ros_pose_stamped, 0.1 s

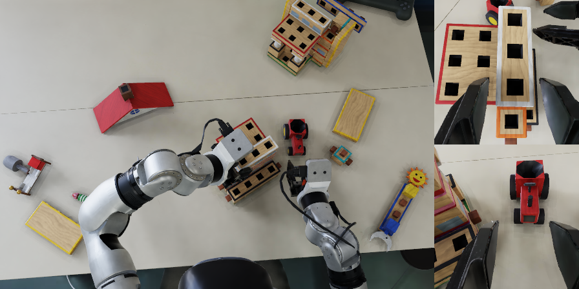R 300 -192 68, 88 4 -48, 0 -100 -7, 45. L 294 -56 147, 30 -62 -73, -87 -48 5, 44. Camera 69 12 950, 31 -2 -95, -8 -100 0
right_pose: {position: {x: 0.2995, y: -0.1925, z: 0.0683}, orientation: {x: -0.861, y: 0.017, z: -0.508, w: 0.033}}
right_gripper: {position: 0.0446}
left_pose: {position: {x: 0.2942, y: -0.0564, z: 0.1467}, orientation: {x: 0.805, y: -0.464, z: 0.307, w: 0.207}}
left_gripper: {position: 0.0443}

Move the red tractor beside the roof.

right_pose: {position: {x: 0.3016, y: -0.1956, z: 0.0575}, orientation: {x: -0.868, y: 0.004, z: -0.497, w: -0.008}}
right_gripper: {position: 0.0441}
left_pose: {position: {x: 0.2941, y: -0.0564, z: 0.1467}, orientation: {x: 0.805, y: -0.464, z: 0.307, w: 0.208}}
left_gripper: {position: 0.0450}
